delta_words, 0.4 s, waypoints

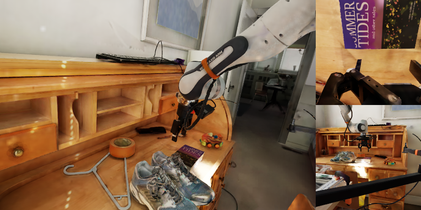R 130 344 755, -7 100 5, -56 0 -83, 83. Camera 456, 3 26 97, 99 -10 0

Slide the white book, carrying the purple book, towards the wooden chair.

R left 8 down 13 away 8 tipaway 0 open 1
